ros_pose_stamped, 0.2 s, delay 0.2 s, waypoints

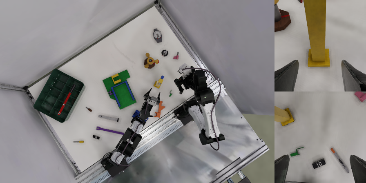R 190 -335 219, 66 6 -74, 10 -100 0, 85. L 220 -173 80, 48 -88 -7, -88 -48 2, 57. Camera 205 -15 1425, 6 -4 -100, -56 -83 0
right_pose: {position: {x: 0.1900, y: -0.3354, z: 0.2191}, orientation: {x: -0.933, y: -0.047, z: -0.357, w: 0.016}}
right_gripper: {position: 0.0850}
left_pose: {position: {x: 0.2204, y: -0.1734, z: 0.0805}, orientation: {x: 0.633, y: -0.367, z: 0.583, w: 0.354}}
left_gripper: {position: 0.0571}

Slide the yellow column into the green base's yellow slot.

right_pose: {position: {x: 0.1905, y: -0.3346, z: 0.2198}, orientation: {x: -0.934, y: -0.043, z: -0.355, w: 0.013}}
left_pose: {position: {x: 0.2239, y: -0.1846, z: 0.0936}, orientation: {x: 0.618, y: -0.354, z: 0.601, w: 0.363}}
left_gripper: {position: 0.0568}
